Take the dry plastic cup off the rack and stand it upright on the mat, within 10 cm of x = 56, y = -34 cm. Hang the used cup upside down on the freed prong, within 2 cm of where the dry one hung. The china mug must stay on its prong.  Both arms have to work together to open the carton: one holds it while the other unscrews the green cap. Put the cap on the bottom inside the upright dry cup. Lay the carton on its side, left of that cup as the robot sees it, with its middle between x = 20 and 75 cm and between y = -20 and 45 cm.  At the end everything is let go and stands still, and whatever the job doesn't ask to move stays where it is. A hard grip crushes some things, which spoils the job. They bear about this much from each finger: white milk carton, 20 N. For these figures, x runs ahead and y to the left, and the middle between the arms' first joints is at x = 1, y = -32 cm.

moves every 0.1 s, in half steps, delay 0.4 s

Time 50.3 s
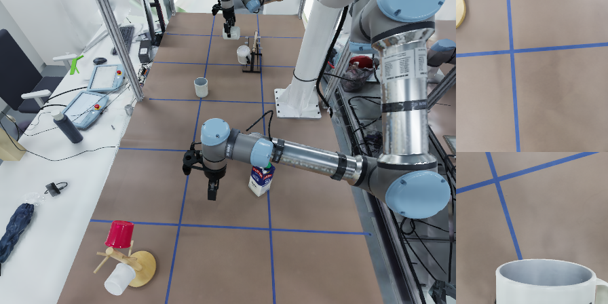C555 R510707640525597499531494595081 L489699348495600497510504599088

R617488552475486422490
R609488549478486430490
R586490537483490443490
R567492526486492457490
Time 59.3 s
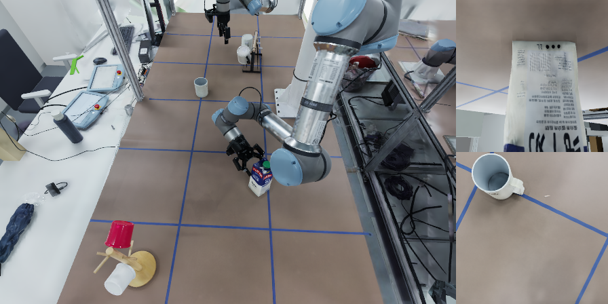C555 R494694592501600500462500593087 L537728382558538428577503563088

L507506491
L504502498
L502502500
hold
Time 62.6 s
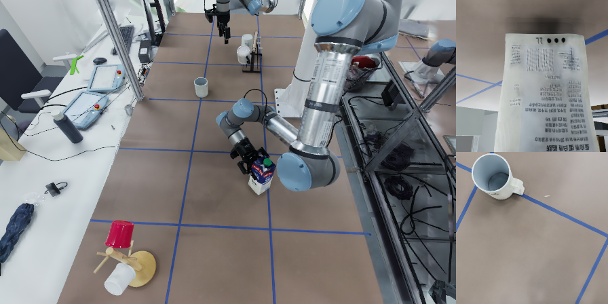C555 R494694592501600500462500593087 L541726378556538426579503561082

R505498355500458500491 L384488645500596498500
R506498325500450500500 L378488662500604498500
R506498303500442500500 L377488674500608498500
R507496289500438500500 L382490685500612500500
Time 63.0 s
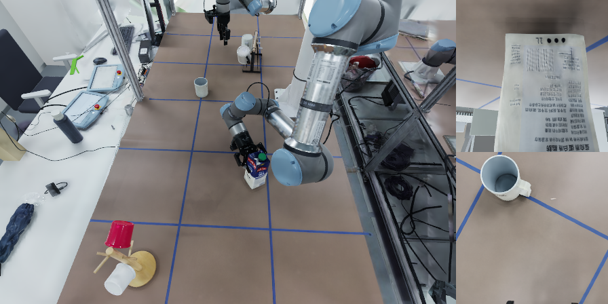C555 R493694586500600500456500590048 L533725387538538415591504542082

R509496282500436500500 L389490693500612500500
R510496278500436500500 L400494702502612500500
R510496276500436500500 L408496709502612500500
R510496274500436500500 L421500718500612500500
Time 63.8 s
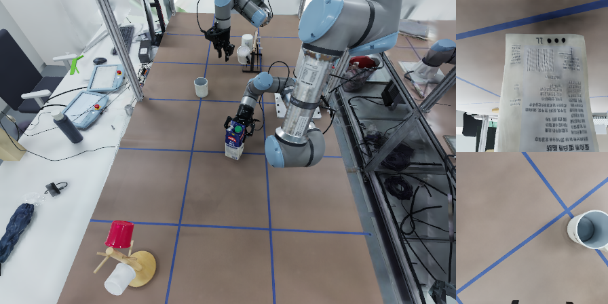C555 R494693542500600500422500562048 L506723425461537416591503459082

R518516316500460500500 L464502704500594502500
R520524340500472500500 L471506671500580502500
R521530358500480500500 L477512643498566502500
R523536373500488500500 L485522600498548502500
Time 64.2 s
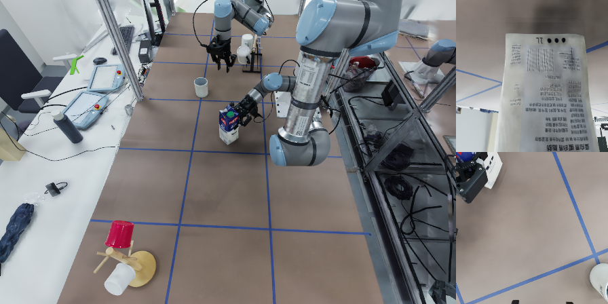C555 R495693516500600500408500540048 L498724452428538442563503423082

R524538383500494500500 L492532567498532502500
R522534406 L496536541500520502500
R519528424 L500538522500510500500
R513518449 L501530512
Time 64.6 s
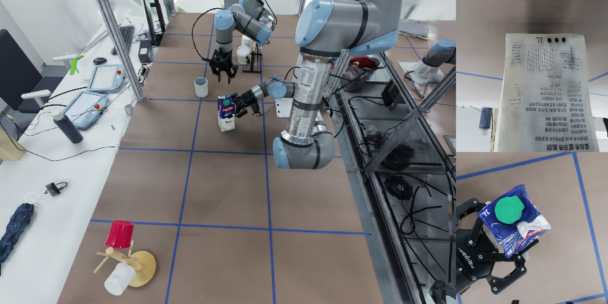C555 R497696496500600500404500527048 L494725474412538471532503405082

R511512467 L503522506
R506506479 L502514504
R505502488 L502508504
R505500491 L502504504
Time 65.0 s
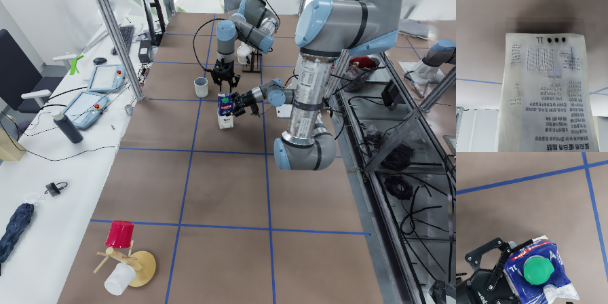C555 R499700484500600501403500526048 L493729481409537480522503403082

R503500494
R504500496
R504500498
hold
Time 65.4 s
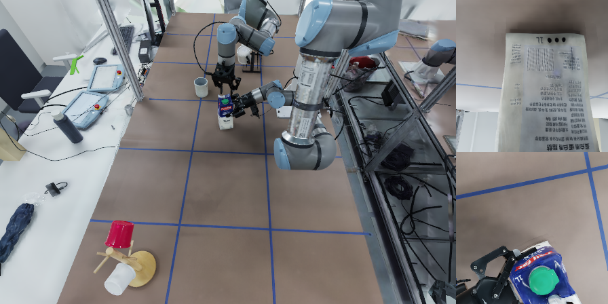C555 R499701481500600501403500526048 L493731481409537481522503402082

hold
hold
hold
hold
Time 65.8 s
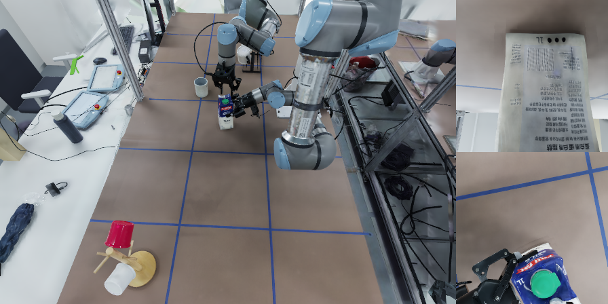C555 R500701481500600500403500526048 L493731481409537481522503402082

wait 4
R496510498
R493516493
R491528485
R488536477500502498500
R490536475
R492534477
R496532482
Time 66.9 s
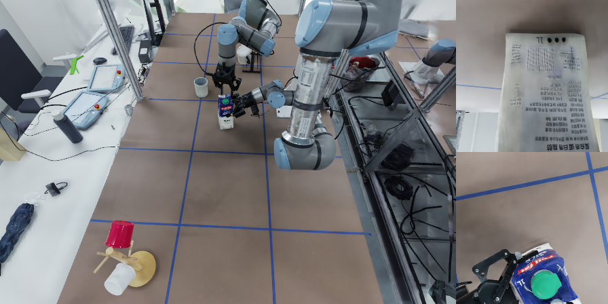C555 R500702481500600501403500526048 L493731481409537481522503402082

R499530488
R499524490
R501520492
R501514494
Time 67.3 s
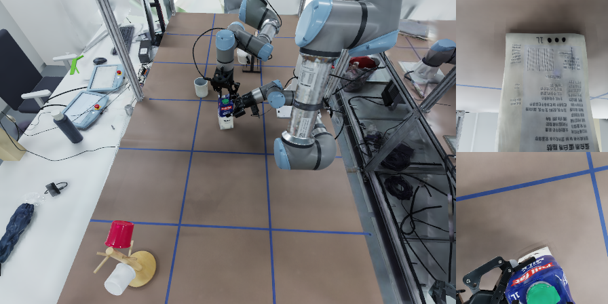C555 R498707479501600501404500526048 L493731481409537481522503402082

R502510496
R502506496
R502504498
hold
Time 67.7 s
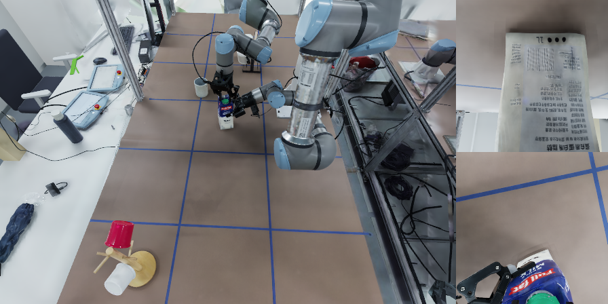C555 R498710478501600501404501527048 L493731481409537481522503402082

hold
hold
hold
R500500500500500500460
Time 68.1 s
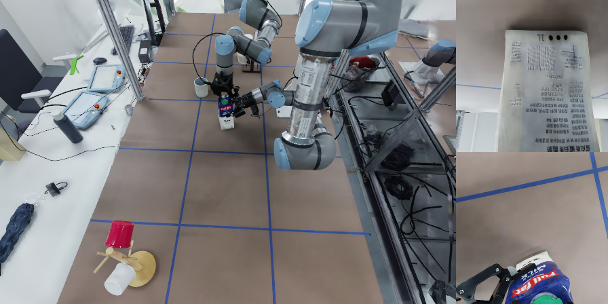C555 R498711477501600500404501526048 L493731481409537481522503402082

R500498500500500500460
R500498500500500500460
hold
R500494502500490500465
R500494502500480500465
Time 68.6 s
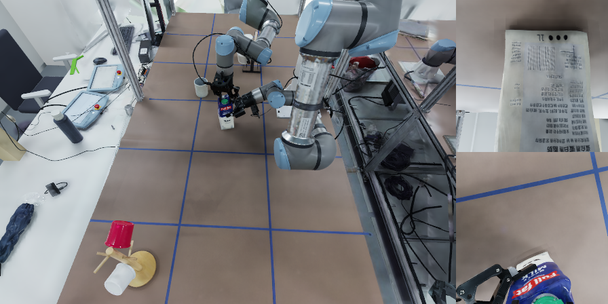C555 R498711477501600500404501526048 L493731481409537481522503402082

R502494500498458500465
R502496500498440500490
R502496500498426500490
R502498500498416500490
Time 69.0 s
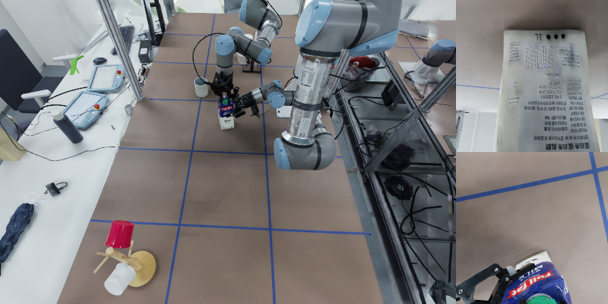C555 R498711478501600500403500525034 L493731481409537481522503402082

R504498500500412500490
R504498500500410500490
R504498500500410500490
R504498500500410500490
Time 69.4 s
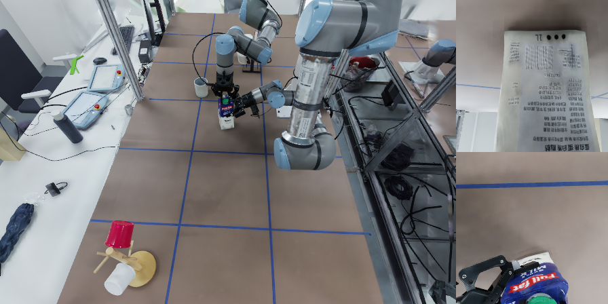C555 R498710478501600500400501504034 L493731481409537481522503402082

R504498500500422500490
R504498500500432500490
R502498500500454500490
R502498500500470500490
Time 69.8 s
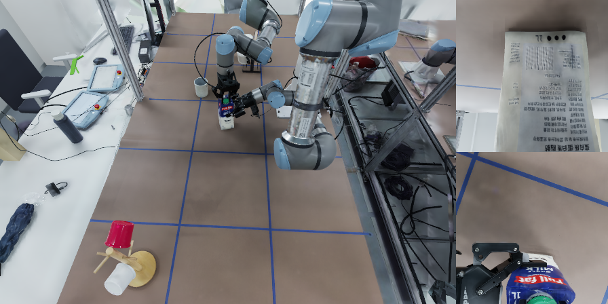C555 R498710478500600500405501467034 L493731481409537481522503402082

R502498500500484500514
R502498500500492500514
R502498500500496500514
R502498500500498500514
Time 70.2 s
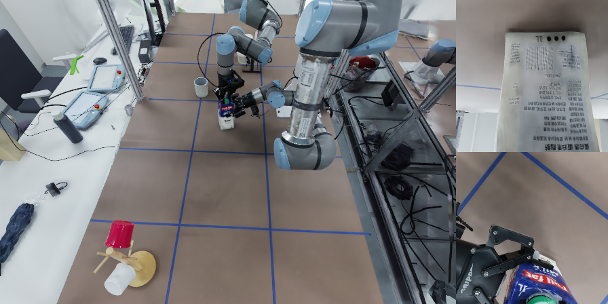C555 R499710478500600501420501440034 L493731481409537481522503402082

R500498498498510500512
R498498500500520500500
R498496498500542500500
R496496498500560500500
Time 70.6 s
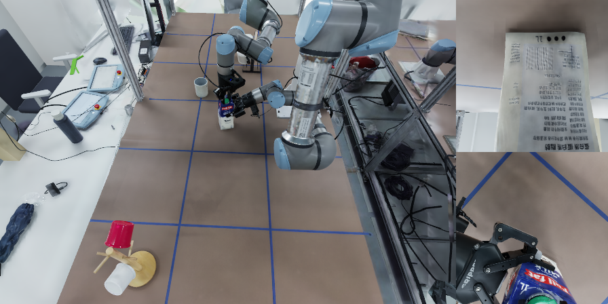C555 R499710478500600501422501438049 L493731481409537481522503402082

R496496498500574500500
R494496499500584500500
R494496499500588500500
R492496497498590500500
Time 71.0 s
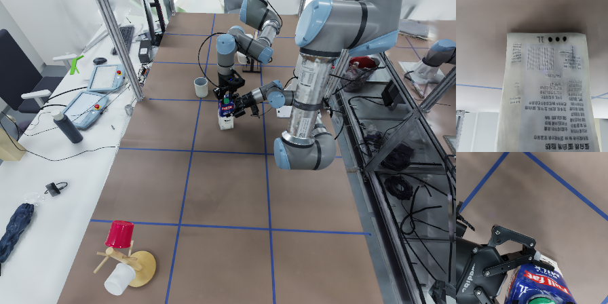C555 R499710478500600501416501446048 L493731481409537481522503402082

R492496497498592500500
R492494497498592500500
R492496499500580500500
R492496501500568500500
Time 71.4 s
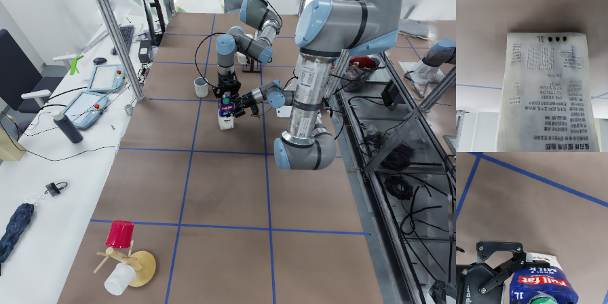C555 R499710478501600501404501473048 L493731481409537481522503402082

R492496501500548500500
R492496499500530500500
R494496499500518500460
R494496499500510500460
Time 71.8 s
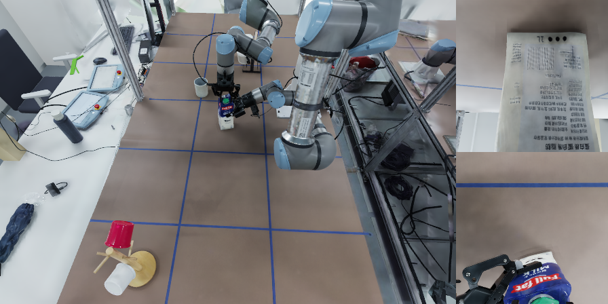C555 R499710478501600500400501510048 L493731481409537481522503402082

R494496499500506502460
R494494499
R498496498498490500465
R498496498498480500466
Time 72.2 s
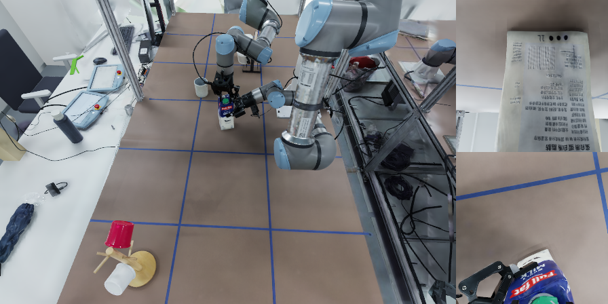C555 R498710478501600500403501525048 L493731481409537481522503402082

R500496498498458500466
R502498498498440500490
R502498498498424500490
R504498500500416500490
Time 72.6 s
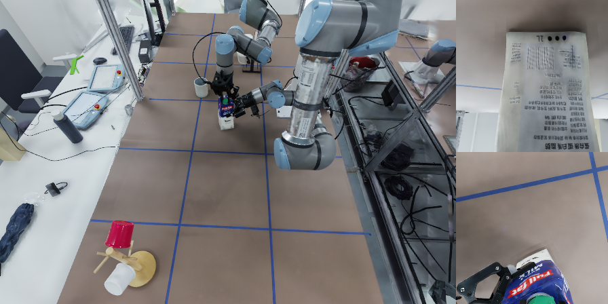C555 R498710478501600500403501526034 L493731481409537481522503402082

R504496500500410500490
R504496500500410500490
R506492501500408500490
R506488499500408500490
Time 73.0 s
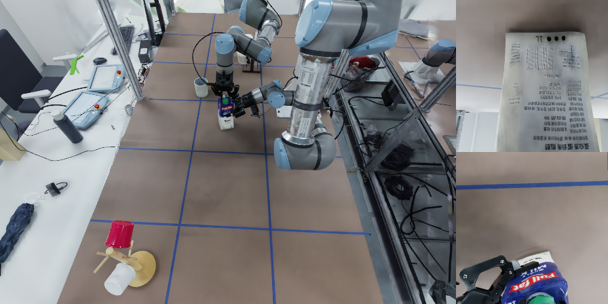C555 R498710478501600500400501504034 L493731481409537481522503402082

R506488499500420500490
R506488499500432500490
R506492499498452500490
R504494500498470500490
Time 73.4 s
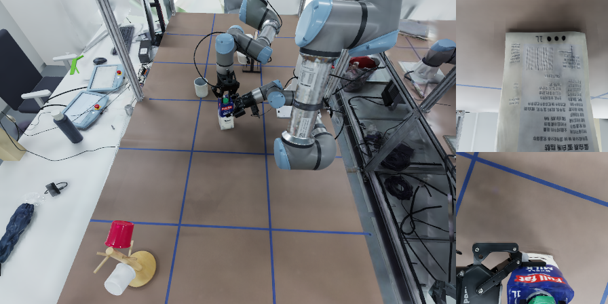C555 R498709478501600500405501468034 L493731481409537481522503402082

R504496500498482500490
R504500500500490500490
R502504502
R502506504
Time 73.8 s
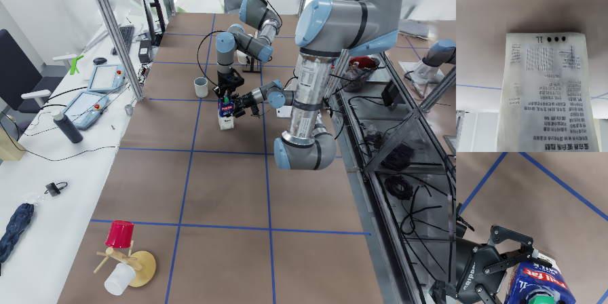C555 R499708478500600501418501442034 L493731481409537481522503402082

R502506504
R502504502
R502504502
hold
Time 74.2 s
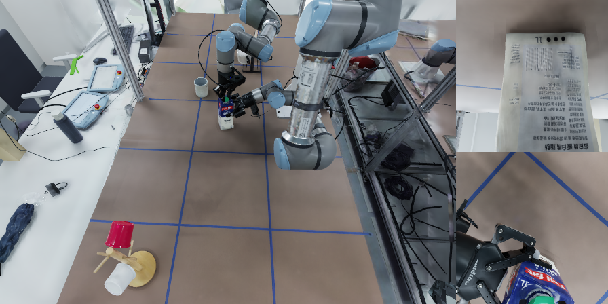C555 R499707477500600500422500438034 L493731481409537481522503402082

hold
hold
hold
hold
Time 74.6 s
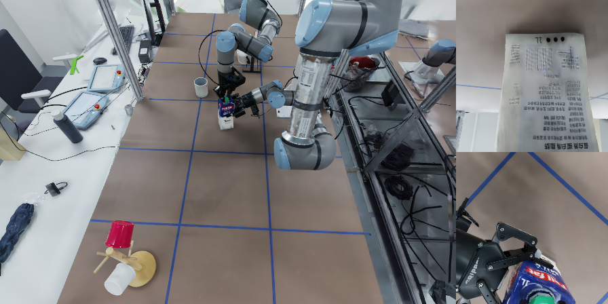C555 R499708478500600500422500437034 L493731481409537481522503402082

hold
R500488500
R500476500
R493456511500504500490
R486436519500506500490
R463452558498514500490
R444474591498522500490
R424504633498532500490 L500494498502500496500
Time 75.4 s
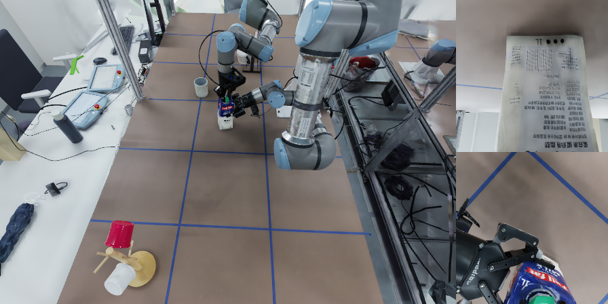C555 R499707478500600501422501437034 L493731481409537481522503402082

R408528665500538500490 L500486496501498490500
R398538684500542500490 L499474488510490473500
R391542694500544500490 L500464478514482459500
R389544699500546500490 L499474462525466444500
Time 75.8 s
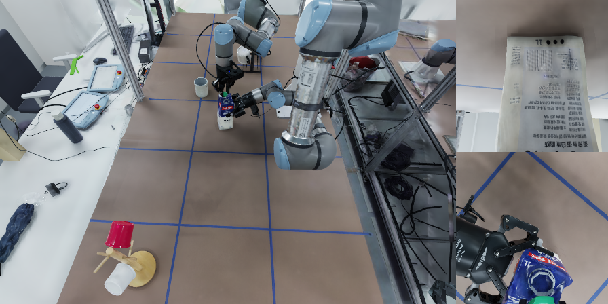C555 R496702483501600500419501441034 L493731481409537481522503402082

R387546701500546500490 L500486450534452433500
R387548701500546500490 L501500442540442426500
R387548701500546500490 L502508438545436424500
R396552688500540502490 L502516436550434425500
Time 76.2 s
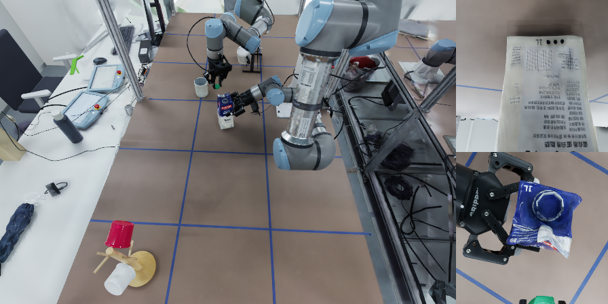C555 R483707507501600500409501458034 L492728479415549478527504404082

R403558675500534502490 L502522438554432427500
R417562648500524502490 L503530440560434430500
R429564627500516500490 L501538444564434434500
R446556597500510500490 L501548444571434439500
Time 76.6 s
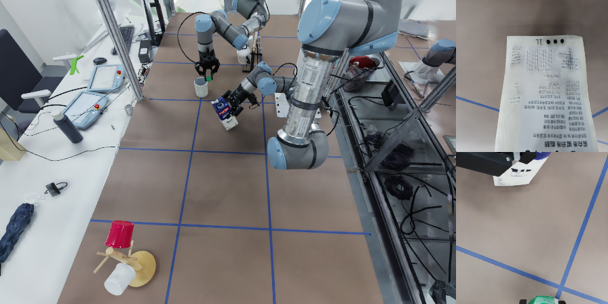C555 R472713528501600500404501474034 L492729473437572471548507413082

R458548572500506500490 L499554446575436443500
R472532547 L497560446578436447500
R481518530 L497562446580436451500
R487508517 L498562450576440455500
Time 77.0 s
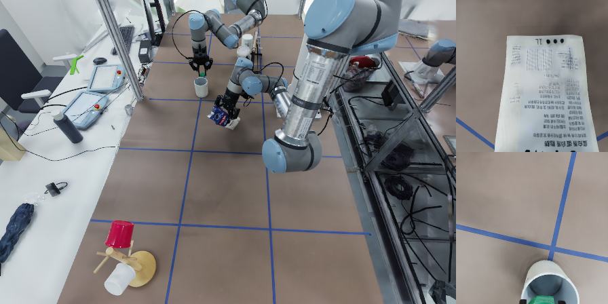C555 R462720546501600500401501485034 L492733465470593478573508432082

R491502511 L498562452571444460500
R495500507 L500558460557458467500
R494498505 L501556468544470474500
R496498504 L502548478531482483500
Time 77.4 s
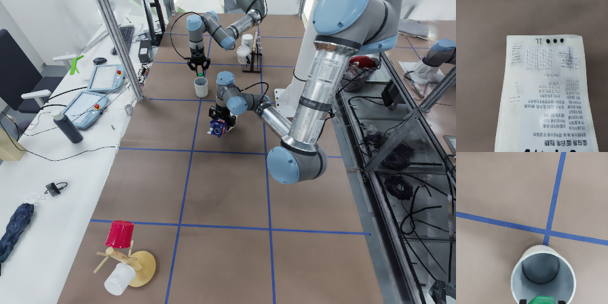C555 R458725553501600500401501487034 L491740459494600505590508457082

R496498502 L503542486519490490500
L501530492512494495500
L502518498506496497500
L502510500
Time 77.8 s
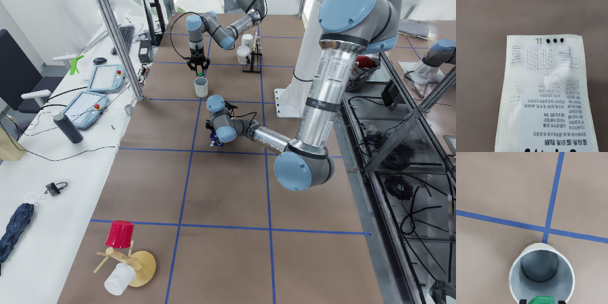C555 R458725554501600500401501487034 L491748455505595532598502478082

L502506500
L502504502
L502502502
hold
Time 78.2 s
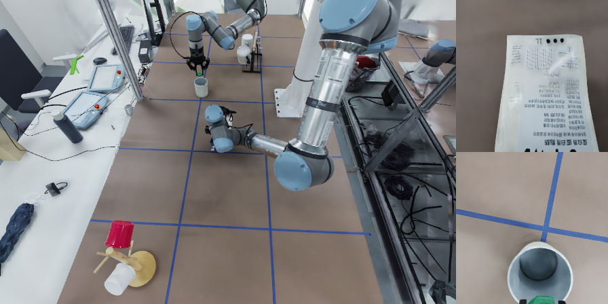C555 R457725554501600500401501487034 L491752453506593536598501481082

hold
hold
hold
hold
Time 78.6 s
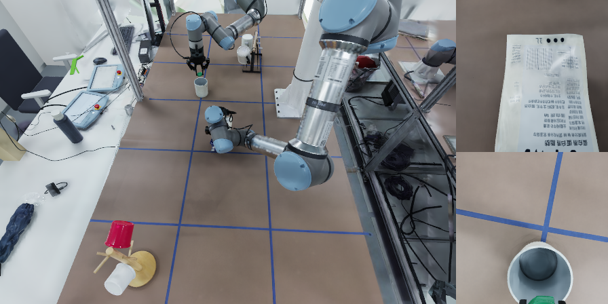C555 R457725554501600500401501487034 L491752453506593537598501481082

R501508494
R503514490
R504530478
R507544469
R505552471
R504556476
R503558484
R503558490
R501558494
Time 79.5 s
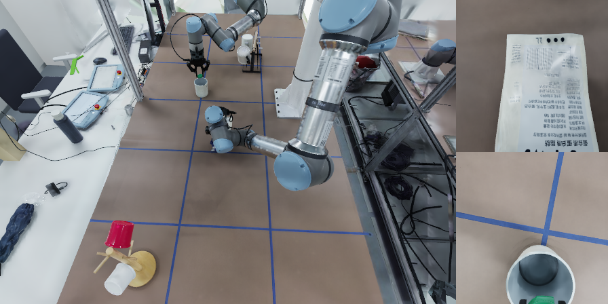C555 R458728552501600500401501487034 L491752454507593537598501481082

R502558496
R502552498
R502546498
R502534498
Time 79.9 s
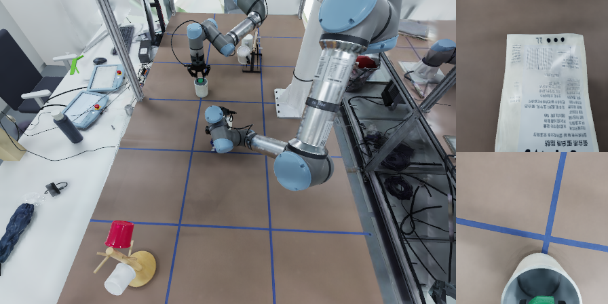C555 R458736550501600500401501487034 L491752454506593537598501481082

R502522498
R502512498
R500506498
hold
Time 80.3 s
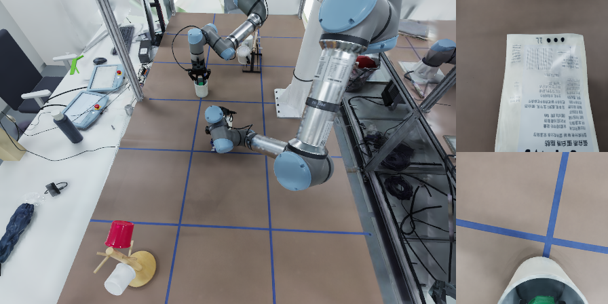C555 R458741550501600500401501487034 L491752454506593537598501481082

hold
hold
hold
hold
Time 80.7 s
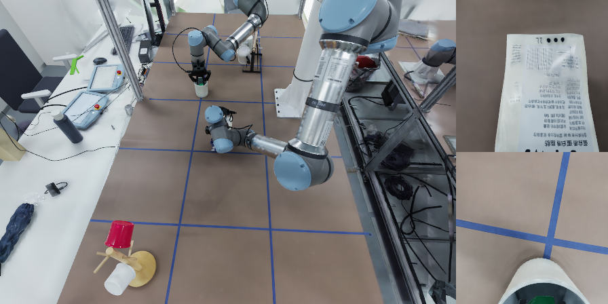C555 R458743550501600500401501487034 L491752454506593537598501481082

R500500500498500500514 L500500500500500500506
R500500500498500500505 L500500500500502500506
R500500500500500500505 L500500500500500500506
R502500502500500500505 L500500500500500500506
R502490504 L500492496
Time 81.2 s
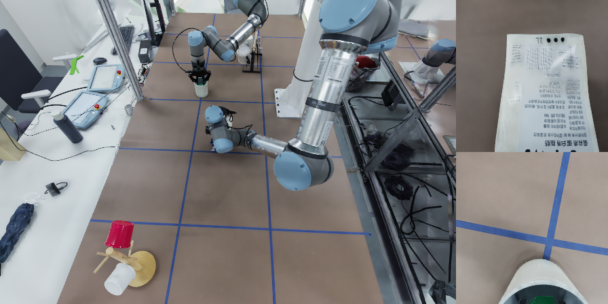C555 R458743550501600500401501487034 L491752454506593537598501481082

R502478504 L499484494
R500452504 L499462484
R498428504 L498442476
R495408516500500500540 L496424472
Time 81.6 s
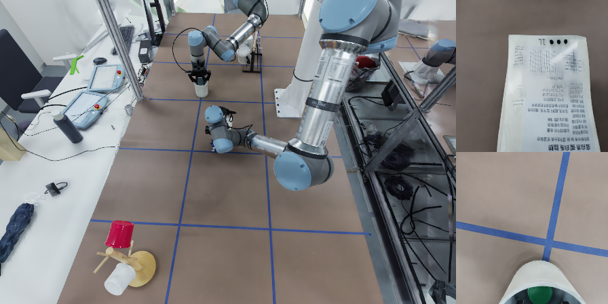C555 R458743549501600500401500487039 L491752454506593537598501481088

R494396527500500500540 L495410468
R491384555500500500540 L495396468
R487378579500500500540 L495386470
R486380594500502500534 L498370472
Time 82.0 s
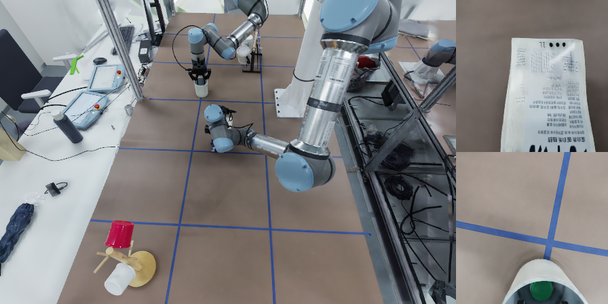C555 R458737549501600500401501487038 L491747452506593537598501481088

R485386600500502500519 L498354474
R487408583500502500508 L498358476
R490428567500500500509 L500366480
R492454545 L501394484
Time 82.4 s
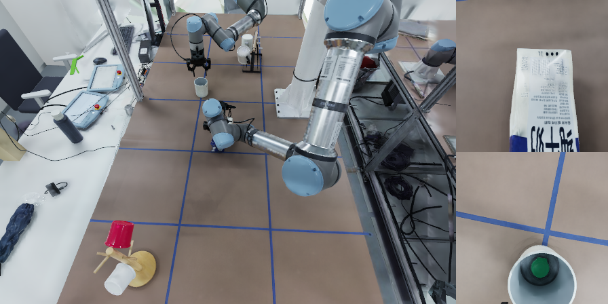C555 R458725554501600500401501487074 L490736448506593537598501481088

R495472529 L501418488
R495484516 L501448492
R497492510 L502468496
R497496506 L502484498
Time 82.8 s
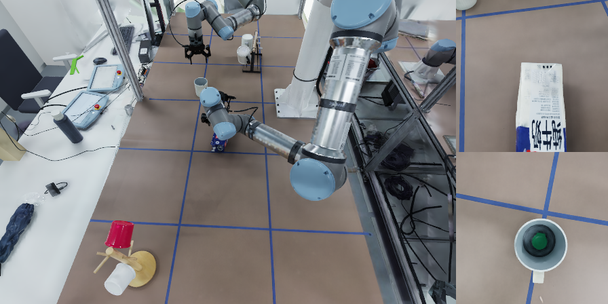C555 R456714564501600499401501487087 L489720445506593537598501481088

R499498506 L500492500
R498498504
hold
hold
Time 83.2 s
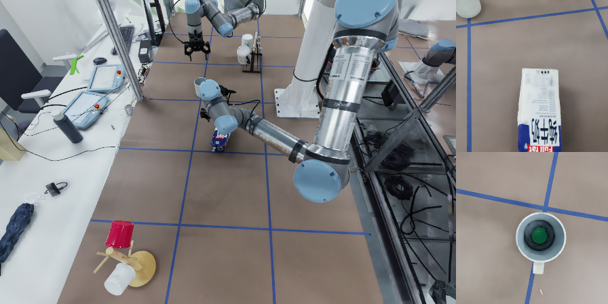C555 R456711566501600499401501487087 L489712444506593537598501481088

hold
hold
hold
hold
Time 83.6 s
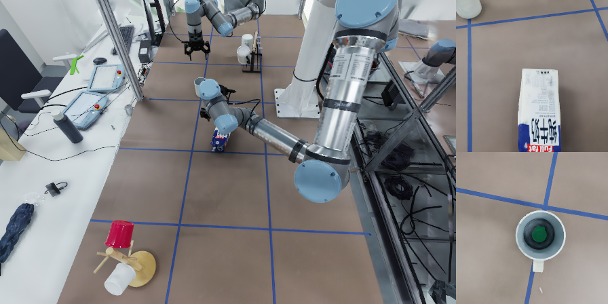C555 R456711567501600499401501487087 L489712444506593537598501481088

hold
hold
hold
hold
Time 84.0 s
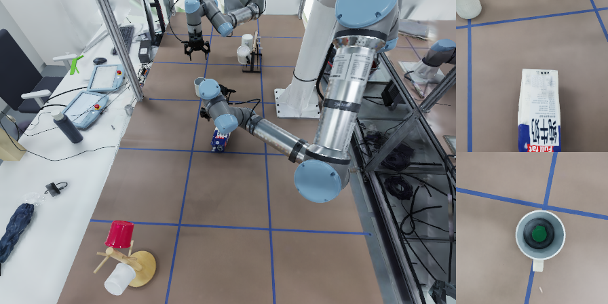C555 R456711567501600500401501487087 L489711444506593537598501481088

hold
hold
hold
hold
